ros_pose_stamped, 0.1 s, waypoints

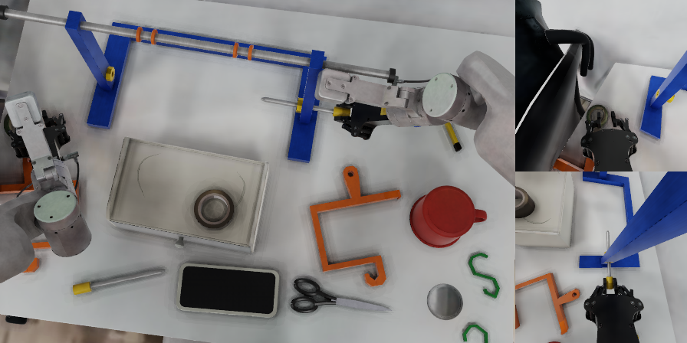R 521 -79 65, 18 53 -83, 98 -5 18, 16. L 444 432 39, 72 48 -50, 50 -86 -12, 26. Camera 129 14 1100, 25 3 -97, 13 -99 0
right_pose: {position: {x: 0.5207, y: -0.0792, z: 0.0645}, orientation: {x: -0.675, y: -0.678, z: -0.261, w: 0.127}}
right_gripper: {position: 0.0156}
left_pose: {position: {x: 0.4443, y: 0.4321, z: 0.0393}, orientation: {x: -0.843, y: -0.195, z: -0.469, w: 0.177}}
left_gripper: {position: 0.0264}

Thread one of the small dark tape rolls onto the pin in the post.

right_pose: {position: {x: 0.5191, y: -0.0770, z: 0.0645}, orientation: {x: -0.674, y: -0.679, z: -0.261, w: 0.130}}
right_gripper: {position: 0.0000}
left_pose: {position: {x: 0.4566, y: 0.4398, z: 0.0218}, orientation: {x: -0.846, y: -0.196, z: -0.465, w: 0.175}}
left_gripper: {position: 0.0258}
